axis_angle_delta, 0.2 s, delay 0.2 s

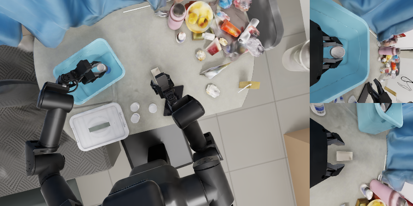R 377 -192 85, 61 9 -78, 15 -99 0, 65. L 525 69 117, 16 -65 -74, -97 -24 0, 38. Camera 350 -144 1054, -9 1 -100, -33 -94 2

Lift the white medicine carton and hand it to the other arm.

right position: 0.5 -0.5 -5.0; rotation: -0.35 0.60 -0.72 0.6; gripper: 6.4
left position: 0.0 0.0 0.0; rotation: 0.85 0.52 0.04 0.4; gripper: 6.0
